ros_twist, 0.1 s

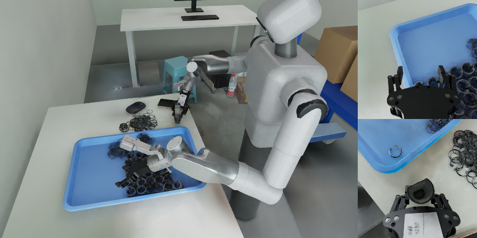R 371 -220 54, 35 62 -70, 87 -50 0, 36. L 572 232 120, 82 -9 -56, -14 -99 -4, 70. Camera 382 789 815, -1 -79 -62, -100 2 0

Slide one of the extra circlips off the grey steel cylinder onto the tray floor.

right_twist: {linear: {x: -0.002, y: 0.001, z: 0.003}, angular: {x: 0.00, y: 0.00, z: 0.00}}
right_gripper: {position: 0.031}
left_twist: {linear: {x: 0.000, y: 0.000, z: 0.000}, angular: {x: 0.00, y: 0.00, z: 0.00}}
left_gripper: {position: 0.070}
